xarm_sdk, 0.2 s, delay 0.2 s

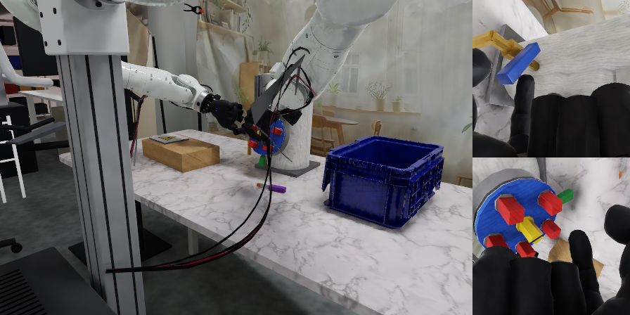R 420 -97 151, 5 5 -100, -48 -88 -7, 23, tips -14 -141 196, -4 -165 189, -30 -138 94, -13 -136 83, 2 -128 80. L 585 130 138, 81 4 -58, 5 -100 0, 36, tips -38 144 188, -26 179 184, -29 139 86, -18 136 76, 1 130 70. Camera -291 -662 371, 70 65 -29, 68 -73 0
right.set_servo_cartesian([419.6, -97.0, 151.4, -175.9, -1.3, -28.6])
right.set_gripper_position(216)
right.move_thumb(-14.2, -140.6, 195.8)
right.move_index(-3.6, -165.0, 188.8)
right.move_middle(-29.8, -137.5, 94.5)
right.move_ring(-13.3, -136.4, 82.5)
right.move_little(1.9, -128.4, 80.1)
left.set_servo_cartesian([585.3, 130.3, 138.2, 180.0, -54.4, 2.8])
left.set_gripper_position(318)
left.move_thumb(-37.8, 144.5, 187.6)
left.move_index(-25.8, 179.3, 183.8)
left.move_middle(-29.0, 139.0, 85.6)
left.move_ring(-17.9, 136.0, 75.8)
left.move_little(1.0, 130.2, 69.7)

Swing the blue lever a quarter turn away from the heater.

right.set_servo_cartesian([445.3, -79.5, 193.6, -191.9, -20.7, -3.6])
right.set_gripper_position(245)
right.move_index(-3.5, -164.9, 188.7)
left.set_servo_cartesian([602.8, 164.1, 135.8, 180.2, -54.1, 2.9])
left.set_gripper_position(350)
left.move_index(-25.7, 179.1, 183.7)
